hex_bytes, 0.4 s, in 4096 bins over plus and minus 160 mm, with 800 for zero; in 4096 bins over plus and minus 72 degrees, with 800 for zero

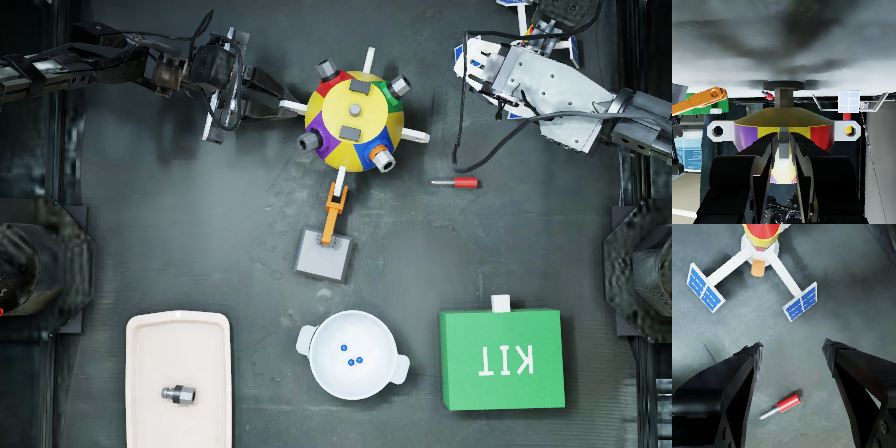R 227 795 231, 28 94 21, 85 -14 -52, 46. L -75 844 228, 93 29 -22, 23 0 97, 8. Camera 907, -1 100 8, 100 1 0

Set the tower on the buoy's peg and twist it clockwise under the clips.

A3575286581E92C8D2370800800800800800800FFF
